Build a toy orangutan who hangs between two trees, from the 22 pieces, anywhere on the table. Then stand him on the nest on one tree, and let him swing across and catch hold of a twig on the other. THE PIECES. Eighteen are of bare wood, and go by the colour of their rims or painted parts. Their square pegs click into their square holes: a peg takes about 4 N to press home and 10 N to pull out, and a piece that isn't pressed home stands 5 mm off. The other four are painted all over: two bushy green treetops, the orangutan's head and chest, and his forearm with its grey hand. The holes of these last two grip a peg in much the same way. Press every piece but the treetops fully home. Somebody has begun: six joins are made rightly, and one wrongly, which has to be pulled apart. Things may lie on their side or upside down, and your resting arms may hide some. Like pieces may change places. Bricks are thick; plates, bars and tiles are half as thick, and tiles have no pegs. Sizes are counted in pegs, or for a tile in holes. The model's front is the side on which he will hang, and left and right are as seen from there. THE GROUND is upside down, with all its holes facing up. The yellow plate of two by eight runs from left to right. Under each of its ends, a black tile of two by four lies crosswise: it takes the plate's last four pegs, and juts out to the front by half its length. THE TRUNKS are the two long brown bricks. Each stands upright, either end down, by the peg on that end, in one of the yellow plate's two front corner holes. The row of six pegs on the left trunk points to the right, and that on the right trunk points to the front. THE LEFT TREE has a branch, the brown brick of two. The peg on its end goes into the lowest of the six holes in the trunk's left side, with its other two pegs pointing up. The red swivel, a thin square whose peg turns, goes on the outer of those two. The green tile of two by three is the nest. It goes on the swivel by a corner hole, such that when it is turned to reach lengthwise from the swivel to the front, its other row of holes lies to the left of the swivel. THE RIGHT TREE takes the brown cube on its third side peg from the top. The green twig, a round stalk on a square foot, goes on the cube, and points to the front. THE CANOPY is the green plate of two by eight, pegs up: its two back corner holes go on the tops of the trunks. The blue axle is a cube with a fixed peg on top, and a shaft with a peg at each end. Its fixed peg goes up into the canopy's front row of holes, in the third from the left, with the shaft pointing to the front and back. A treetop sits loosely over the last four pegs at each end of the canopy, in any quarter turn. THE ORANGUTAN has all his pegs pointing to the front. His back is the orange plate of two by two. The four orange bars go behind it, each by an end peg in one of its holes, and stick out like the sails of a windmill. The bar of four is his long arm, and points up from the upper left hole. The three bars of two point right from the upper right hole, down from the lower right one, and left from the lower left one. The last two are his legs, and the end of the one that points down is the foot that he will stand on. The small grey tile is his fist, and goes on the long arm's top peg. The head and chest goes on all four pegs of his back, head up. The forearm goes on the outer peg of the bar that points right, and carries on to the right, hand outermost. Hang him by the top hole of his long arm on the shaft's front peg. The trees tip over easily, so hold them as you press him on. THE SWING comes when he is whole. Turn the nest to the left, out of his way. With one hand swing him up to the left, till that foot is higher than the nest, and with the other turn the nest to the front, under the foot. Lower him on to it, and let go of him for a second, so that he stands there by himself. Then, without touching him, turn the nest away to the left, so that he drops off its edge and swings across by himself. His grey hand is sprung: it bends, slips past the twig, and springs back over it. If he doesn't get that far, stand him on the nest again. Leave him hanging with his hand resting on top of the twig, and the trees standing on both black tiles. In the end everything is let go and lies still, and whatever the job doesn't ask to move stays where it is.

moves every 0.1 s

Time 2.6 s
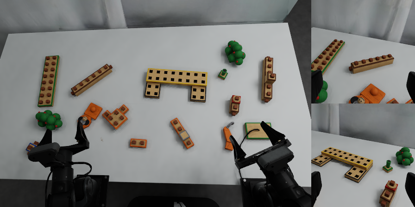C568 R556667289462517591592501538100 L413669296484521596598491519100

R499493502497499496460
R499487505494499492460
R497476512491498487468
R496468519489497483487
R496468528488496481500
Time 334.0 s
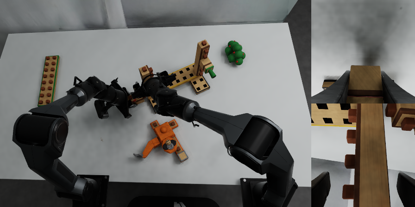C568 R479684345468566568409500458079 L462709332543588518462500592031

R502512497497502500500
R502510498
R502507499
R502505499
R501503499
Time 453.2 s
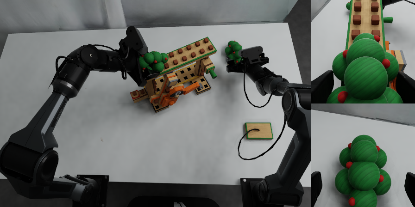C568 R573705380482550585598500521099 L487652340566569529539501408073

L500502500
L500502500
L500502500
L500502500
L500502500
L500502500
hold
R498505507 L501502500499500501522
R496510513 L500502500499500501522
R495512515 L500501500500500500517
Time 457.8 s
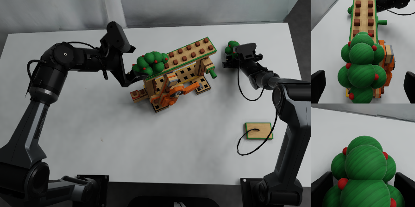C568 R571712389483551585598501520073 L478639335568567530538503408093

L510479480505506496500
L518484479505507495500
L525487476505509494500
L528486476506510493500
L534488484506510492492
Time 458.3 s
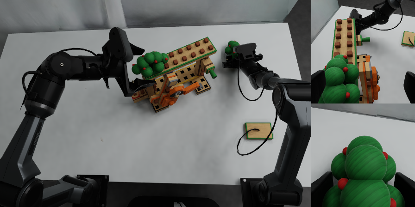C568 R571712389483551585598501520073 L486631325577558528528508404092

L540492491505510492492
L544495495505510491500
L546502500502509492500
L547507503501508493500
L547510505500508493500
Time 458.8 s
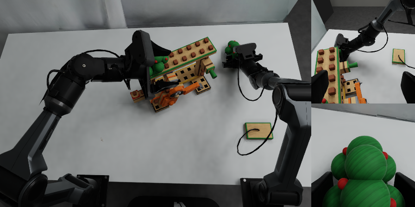C568 R571712389483551585598501520073 L504630323586547520517511402086

L533506505500505495500
L533506503500505496500
L537507502500505495500
L544510501500506495500
L533508501500504496500
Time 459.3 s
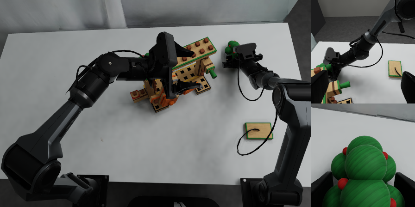C568 R571712389483551585598501520073 L518633323590541513510510401086

L532510499500504497500
L536511498500504496500
L542514497500504496500
L532512498499503497500
L531513496499503498500
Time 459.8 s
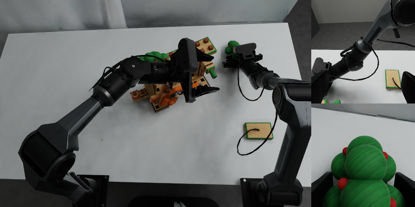C568 R571712389483551585598501520073 L531638322593536509506509401086

L534515494499503498500
L540518491499504497500
L530515493499503498500
R500492500 L529516492
R500483499 L532518491499502499500
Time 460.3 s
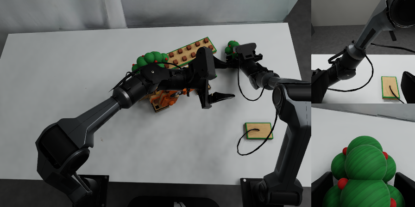C568 R571711388482551584598501520072 L543644318594534506504508400086

R499476499 L537522488499503499500
R499478500 L528518490499503499500
R497471499502500499490 L527520489
R496465497503500498490 L529521488499502500500
R494457495503501498490 L533525485
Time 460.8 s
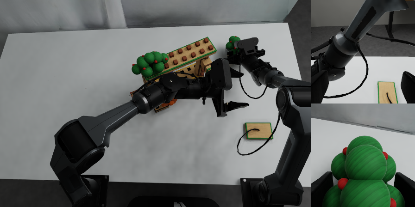C568 R570701388483550585598499520072 L555652314594534505502507400086

R496466497503501498490 L525520488
R494467495503501498490 L524523489499502501500
R493466492503501499490 L525526490499502502500
R492461490503501498490 L528532488499502503500
R494469493503501499490 L521525490499502502500
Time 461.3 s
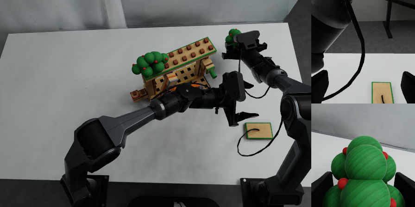C568 R566687385484548586598496520072 L564663310593537503501506400086

R494468492503500499490 L519527491498502502500
R494467488503500499490 L520531493498502502500
R492462485503501498490 L523537493498502503500
R494469490503501499490 L517529493499502503500
R494472489 L516530492499502503500
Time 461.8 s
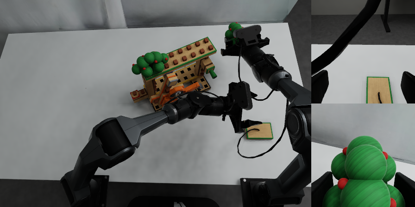C568 R563675381485545588598494520072 L570676308591541501500504400086

R494472487502500500490 L517531492499502503500
R493469484503500499490 L520537491498502503500
R495476489 L515530491498501502500
R495477488 L513531490498501503500
R495477486502500500490 L514533490499502503500
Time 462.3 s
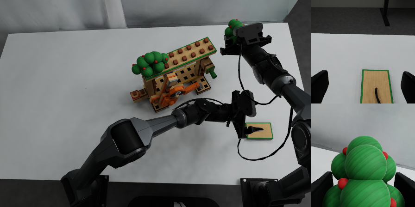C568 R560665376485543589598493520072 L575689306589545500499502400086

R494474484 L516539488499502503500
R496479489 L513530490499502503500
R494476485503499500490 L515531489499502502500
R492473480 L518531490499502502500
R489468475503499500490 L521536488499502502500
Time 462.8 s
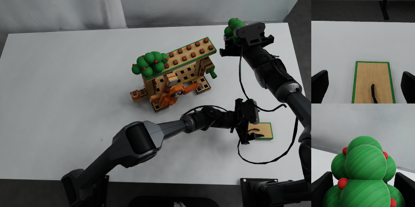C568 R557656369484541590597493521072 L581702303587548499499501400086

R492475482 L516528489
R487478482500498500490 L509517491
R480480480498497500490 L505506495
R475479476497496501490 L503500497
R471477476496494501490 L503500496
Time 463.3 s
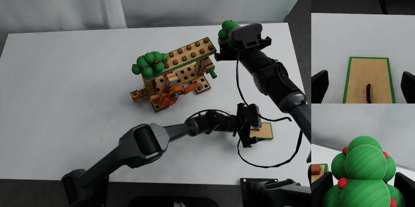C568 R549648360479544588596494526072 L583707301587550499498500400086

R471477478496494501490 L502502496
R473479481497494501490 L502502496
R479483485498495502490 L502502496
R484490488499495501490 L502502496
R486495490499496501490 L501501497
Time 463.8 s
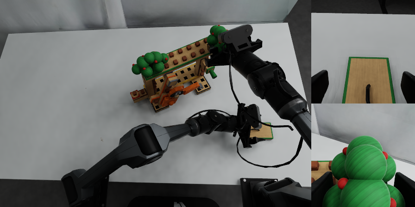C568 R539645353472549583594497533072 L584708301587550498498500400086

R488497492499496501490 L501500497
R490498493500497501490 L500499498
R492499494500497501490 L500499499
R492500494
R493500494500498500490
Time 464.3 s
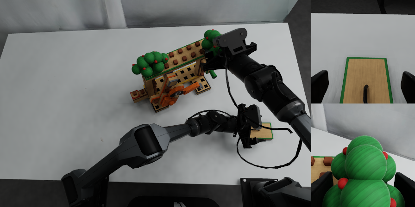C568 R535646351469550581593499537072 L584708300587550498497500400086

R493500494500498501490
R495499495
R497498497
R498496499
R499495500
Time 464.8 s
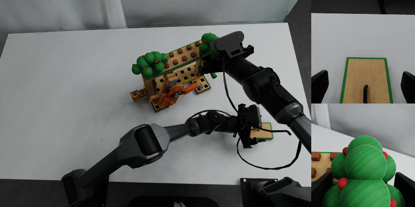C568 R533647349467551580592499538072 L584708300587550498497500400086

R500495501
R499495501
R499496501
R500496501
R500497501
